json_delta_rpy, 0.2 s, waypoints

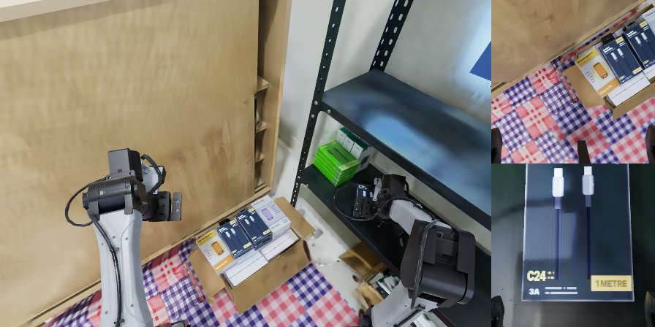R 379 -383 446, 46 -15 -87, -30 -95 0, 97. L 272 291 688, 44 -1 -90, 0 -100 1, 98. Camera -90 72 1264, 66 -1 -75, -4 -100 -2

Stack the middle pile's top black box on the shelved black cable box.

{"right": {"position": {"x": -18.8, "y": 27.7, "z": 40.8}, "rotation": {"roll": -0.7, "pitch": -2.3, "yaw": 2.5}, "grip": 1.00}, "left": {"position": {"x": 0.0, "y": 0.0, "z": 0.1}}}
